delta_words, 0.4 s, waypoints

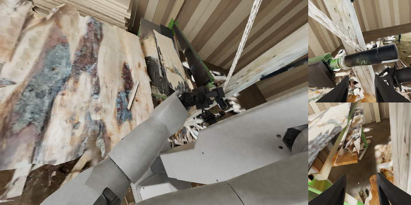R 650 546 376, -14 23 96, 96 28 8, 40. L 444 316 312, 93 4 37, 34 29 -89, 34. Camera 885, 33 79 51, 92 -38 0

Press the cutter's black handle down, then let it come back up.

R right 0 tipaway 0 L right 51 up 33 tipnear 11 cw 6 tipright 5 open 2
